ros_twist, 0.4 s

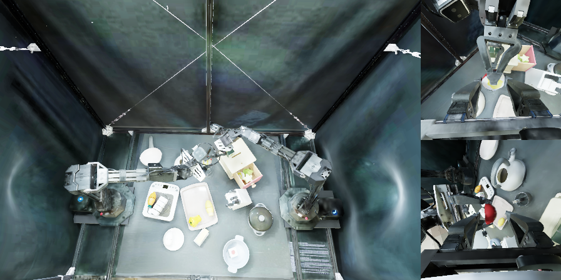R 190 -6 199, -33 70 -63, 40 -50 -77, 59. L 179 8 198, 52 -60 -61, -76 -65 -2, 48. Camera -219 -10 1237, 44 0 -90, 2 -100 1

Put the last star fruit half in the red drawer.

right_twist: {linear: {x: -0.006, y: 0.014, z: -0.014}, angular: {x: 0.00, y: 0.00, z: 0.00}}
right_gripper: {position: 0.061}
left_twist: {linear: {x: 0.000, y: 0.000, z: 0.000}, angular: {x: 0.00, y: 0.00, z: 0.00}}
left_gripper: {position: 0.005}
